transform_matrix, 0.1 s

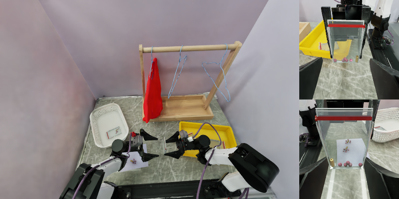R 193 -6 187, -1 100 10, 100 1 -1, 66. L 193 50 213, -1 -99 12, -100 1 2, 86. Camera -53 73 893, 66 -1 -75, -5 -100 -3
right matrix: 0.008 1.000 -0.007 0.193 -0.099 0.008 0.995 -0.006 0.995 -0.007 0.099 0.187; gripper: 0.066
left matrix: 0.023 -1.000 -0.007 0.193 0.116 0.010 -0.993 0.050 0.993 0.022 0.116 0.213; gripper: 0.086

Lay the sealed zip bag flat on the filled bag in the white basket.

right matrix: 0.015 1.000 -0.004 0.193 -0.094 0.005 0.996 -0.006 0.995 -0.015 0.094 0.185; gripper: 0.054
left matrix: 0.020 -1.000 -0.001 0.195 0.116 0.003 -0.993 0.050 0.993 0.019 0.116 0.215
